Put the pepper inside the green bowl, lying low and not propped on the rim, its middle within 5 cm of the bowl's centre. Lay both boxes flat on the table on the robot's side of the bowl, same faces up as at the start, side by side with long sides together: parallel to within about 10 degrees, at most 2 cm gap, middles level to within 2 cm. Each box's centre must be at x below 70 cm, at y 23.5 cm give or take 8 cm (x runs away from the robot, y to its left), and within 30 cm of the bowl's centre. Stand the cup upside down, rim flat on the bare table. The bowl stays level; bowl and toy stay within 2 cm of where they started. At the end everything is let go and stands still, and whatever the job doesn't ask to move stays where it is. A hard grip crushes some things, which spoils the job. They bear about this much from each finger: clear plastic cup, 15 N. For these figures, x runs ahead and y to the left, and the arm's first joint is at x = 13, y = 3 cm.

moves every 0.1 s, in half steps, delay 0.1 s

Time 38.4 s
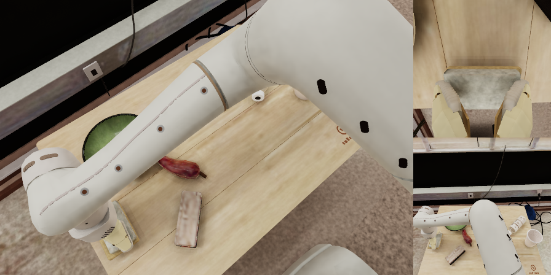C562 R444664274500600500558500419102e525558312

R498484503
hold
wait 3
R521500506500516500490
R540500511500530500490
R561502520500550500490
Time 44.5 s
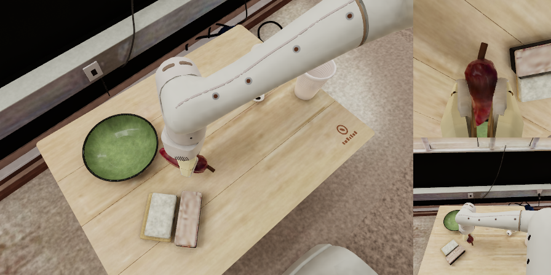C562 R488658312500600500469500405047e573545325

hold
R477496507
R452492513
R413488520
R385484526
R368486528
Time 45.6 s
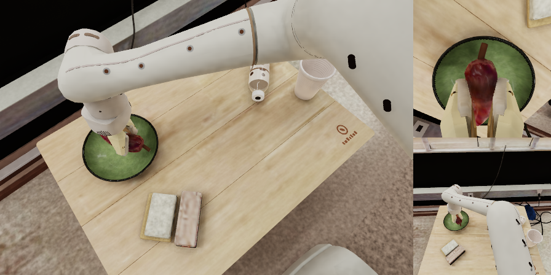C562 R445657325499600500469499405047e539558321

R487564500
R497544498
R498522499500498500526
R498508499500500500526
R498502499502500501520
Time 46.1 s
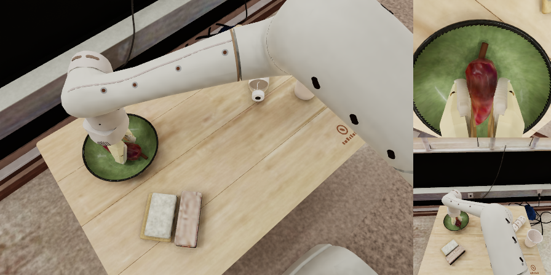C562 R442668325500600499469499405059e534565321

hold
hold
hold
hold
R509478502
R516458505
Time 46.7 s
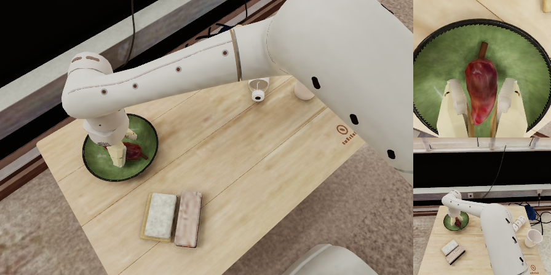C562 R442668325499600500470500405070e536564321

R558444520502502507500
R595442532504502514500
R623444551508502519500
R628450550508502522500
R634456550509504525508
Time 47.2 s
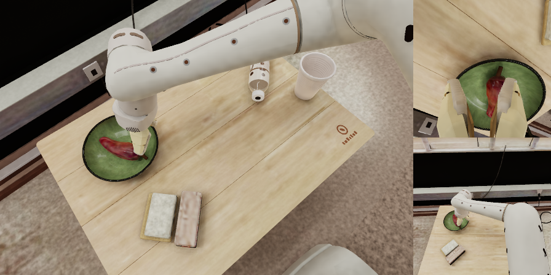C562 R461656330488599503470500405070e560551325

R631458550509504527508
R634458550510504529509
R635458548510504529506
R637460549512504530508
R637460549511504531506
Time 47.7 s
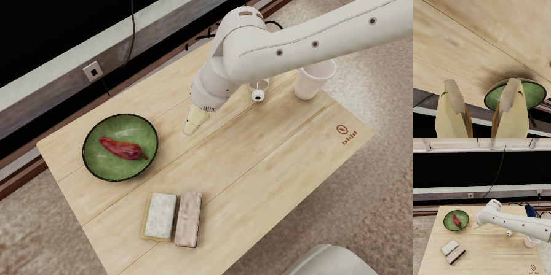C562 R492645341462592512470500405084e605540320

R638462548511506531508
R638462548511508531506
R638464545511506531508
R639464543510506533506
R639468543510506533508
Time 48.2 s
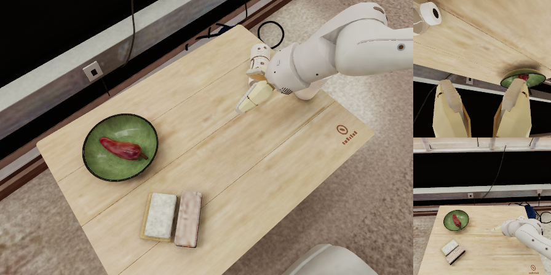C562 R527633352434572522470501405098e648542298

R638466545510508533505
R635466545508508535508
R636466544507508536506
R638478545506508535506
R638490545507506533500
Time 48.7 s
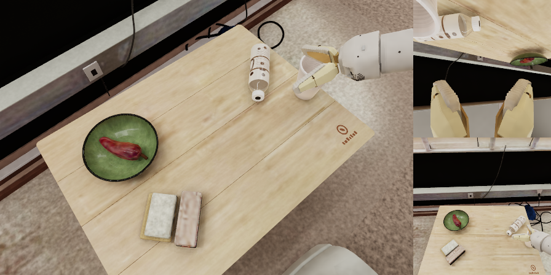C562 R557625362418550528468502405109e676564278

R627524539508506532500
R618556537506506531500
R595590529505504529500
R575610524506504528500
R552610515503502522500
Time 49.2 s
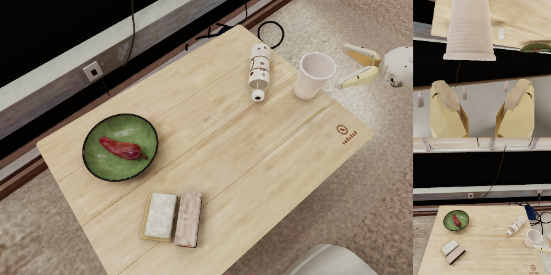C562 R586636371409525533466502406111e687598265

R540600514501502518500
R524570509500502510500
R512548504
R504522501
R500510500
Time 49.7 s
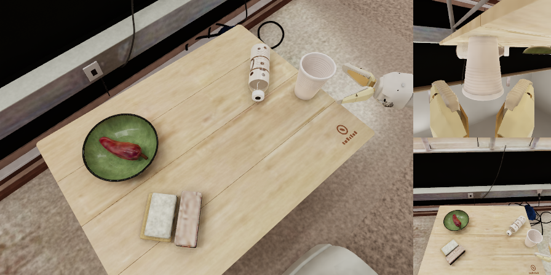C562 R594654374408516535464500407111e685618264

hold
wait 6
R478510508
R458520515
R438530520500498500495
R430532524500498500495
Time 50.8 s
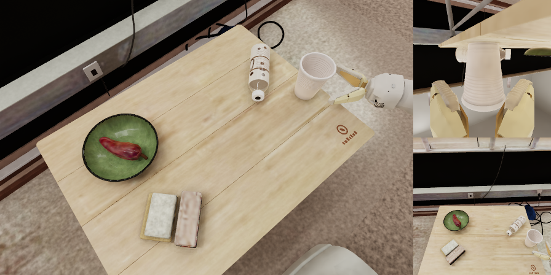C562 R589658376408516535464500407110e683620267

R441526520500500500494
R457518512500500500494
R481506505502500501494
R493500502502498501494
R500498503500500500494
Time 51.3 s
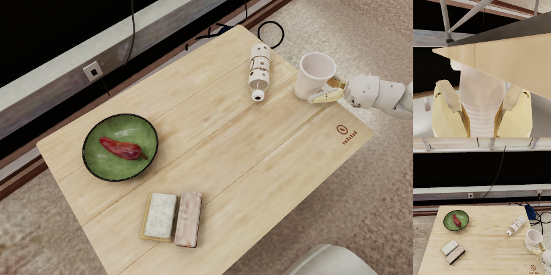C562 R578663380408515535465500406100e679624274

R499498502500500500494
R500498500500500500494
R500498500500500500494
R500498500500500500494
R500498500500500500494
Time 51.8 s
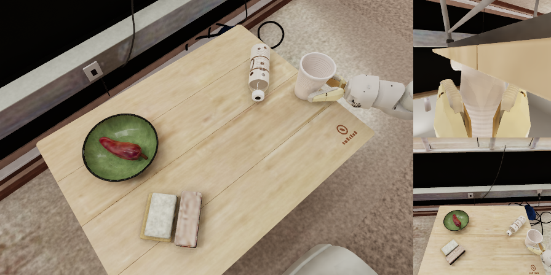C562 R578663380407515535465500406089e679624274

R500498500500500500494
R500498500500500500494
R500500500500500500494
R500500500500500500494
R500500500500500500494
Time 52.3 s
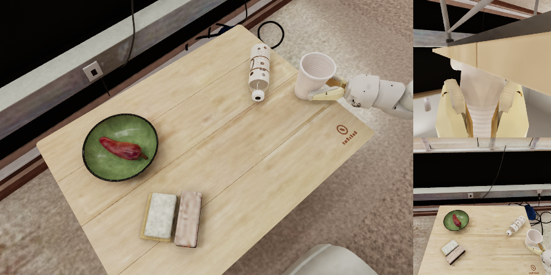C562 R578663380407515535465500406078e679624274

R500500500500500500494
R500500500500500500494
R500500500500500500495
R500500500500500500495
R500480500500500500507
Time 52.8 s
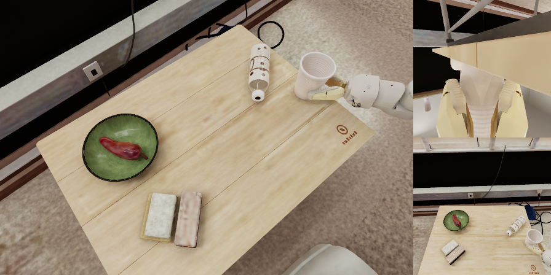C562 R578662380407515535465500406075e679624274

R500458500
R503448502
R504450501
R503470500
R503490500
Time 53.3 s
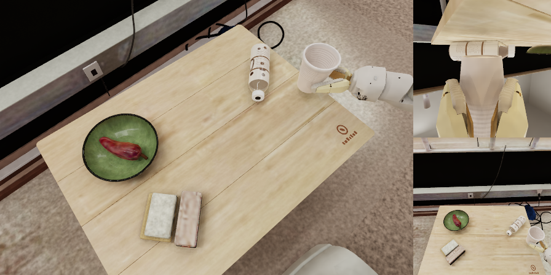C562 R578653380407515534465500406075e680619273

hold
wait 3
R500492500484504508500
R500482500466506514500
R500474497440508524500
R497468495420512534500
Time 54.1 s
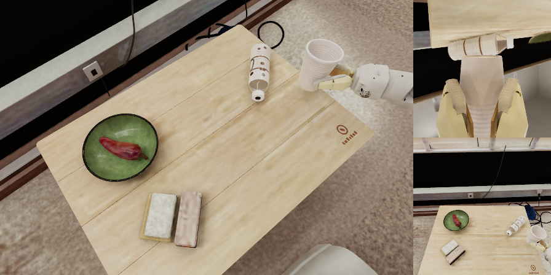C562 R578650380407514535463477410075e681616273

R490474487412512537500
R486480482411512539500
R485488478409510538500
R483492476409508538500
R483496476409508538500
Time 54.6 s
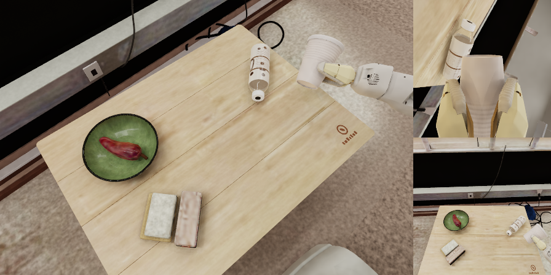C562 R575644376407509536479408468075e684607273

R483500476409508538500
R480502477409506538500
R477504477411504539500
R477506477413502536500
R479508475416502536500
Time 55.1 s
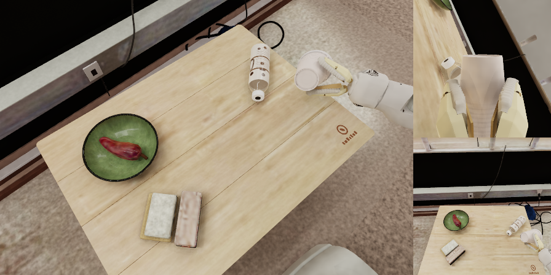C562 R571643371407504536517417553075e685599274

R481512480423502533500
R484518482428500530500
R487522490436500526500
R491524495443500524500
R494530498454498520500
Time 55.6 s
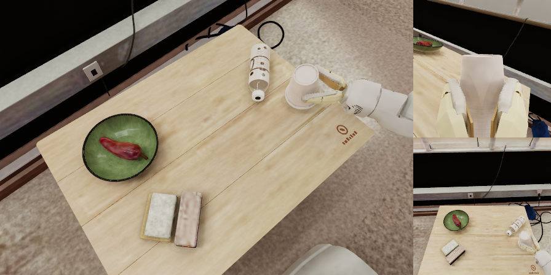C562 R568647367407501537535478591075e684594277

R494534498465498516500
R501536498482500506500
R509538495
R514526496500500500540
R514520496500500500540
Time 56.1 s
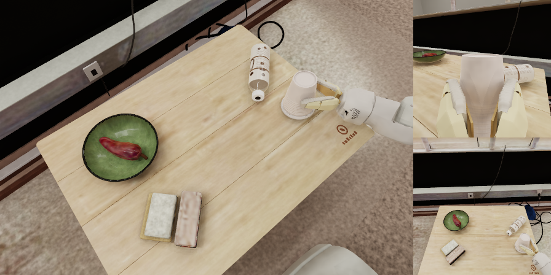C562 R568655366407500536536500593081e683596280

R510510497500500500530
R506506499500500500510
hold
hold
hold
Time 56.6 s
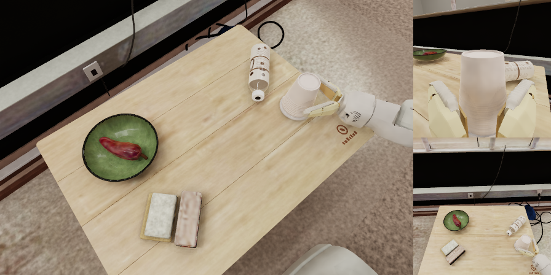C562 R570657365407500536536500593117e684595279

hold
R507484498
R515466494
R538436487
R553414481
R563418481
R562430480
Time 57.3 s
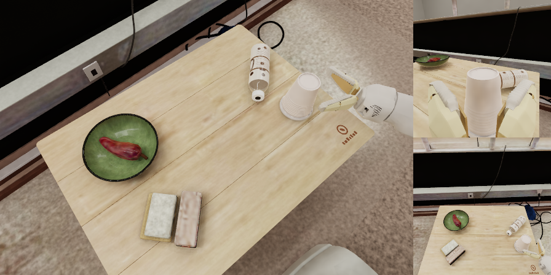C562 R578644362406500535535501594117e686586273

R545452485
R531466489
R515484494
R506494499
hold
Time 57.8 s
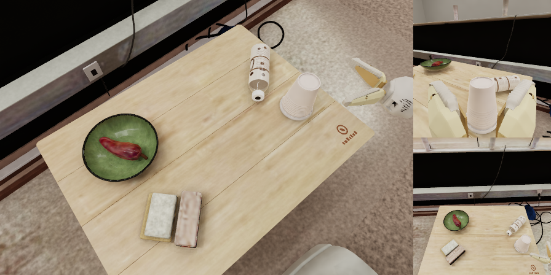C562 R586635359407500536536500593117e689576265

hold
hold
hold
hold
hold
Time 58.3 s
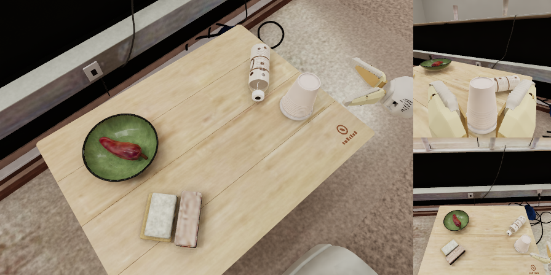C562 R586634359407500536536500593117e689576265

hold
hold
hold
hold
hold
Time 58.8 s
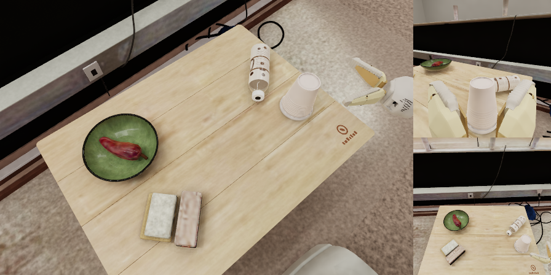C562 R586634359407500536536500593117e689576265

hold
hold
hold
hold
hold
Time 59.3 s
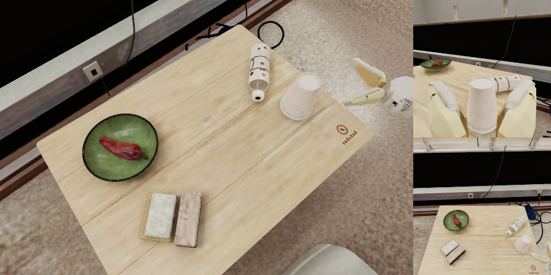C562 R586634359407500536536500593117e689576265

done
